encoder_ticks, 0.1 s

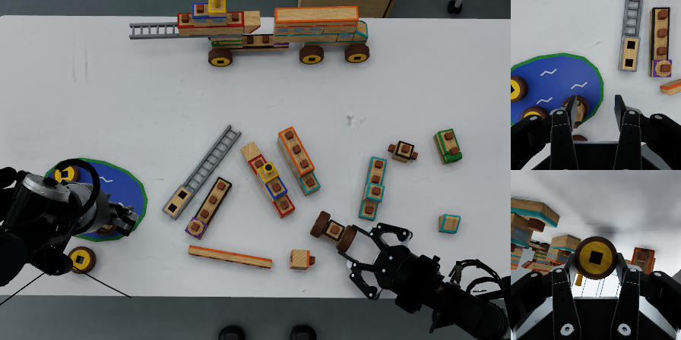R joints 59 -42 -49 97 -139 -36 -38, 284 -158 46, 54 68 -50, -84 48 -26, 51. L joints -114 47 49 -106 -126 29 -11, 337 261 134, 22 -12 -97, -50 -86 -1, 45. Camera 166 21 1005, 26 0 -97, -1 -100 0
2723,1573,1496,3154,466,1640,1618,51,756,2588,2608,838,616,2377,1923,45

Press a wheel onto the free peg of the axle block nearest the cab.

2708,1583,1499,3129,458,1629,1616,10,756,2588,2608,838,616,2377,1923,46
